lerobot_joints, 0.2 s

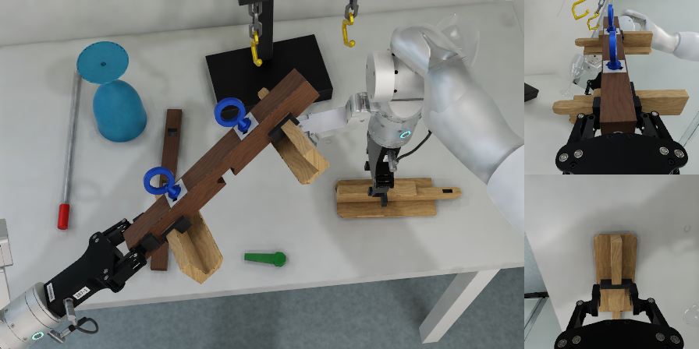R joints 97 11 -116 -45 30 27 74, 562 -135 88, 1 2 -100, 100 0 1, 33. L joints -70 71 112 -93 -116 -31 -61, 436 180 213, 46 -83 30, -84 -30 45, 34. Camera 93 53 1040, 45 -2 -89, -5 -100 0
{"right_j1.pos": 97.3, "right_j2.pos": 11.1, "right_j3.pos": -116.3, "right_j4.pos": -44.6, "right_j5.pos": 29.6, "right_j6.pos": 27.3, "right_j7.pos": 73.8, "right_grip.pos": 49, "left_j1.pos": -70.0, "left_j2.pos": 70.7, "left_j3.pos": 111.6, "left_j4.pos": -93.4, "left_j5.pos": -116.1, "left_j6.pos": -31.4, "left_j7.pos": -61.4, "left_grip.pos": 50}

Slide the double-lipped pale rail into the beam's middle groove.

{"right_j1.pos": 97.4, "right_j2.pos": 7.1, "right_j3.pos": -122.2, "right_j4.pos": -39.2, "right_j5.pos": 35.1, "right_j6.pos": 25.9, "right_j7.pos": 74.0, "right_grip.pos": 47, "left_j1.pos": -69.8, "left_j2.pos": 70.2, "left_j3.pos": 111.7, "left_j4.pos": -93.4, "left_j5.pos": -115.9, "left_j6.pos": -31.8, "left_j7.pos": -61.1, "left_grip.pos": 0}
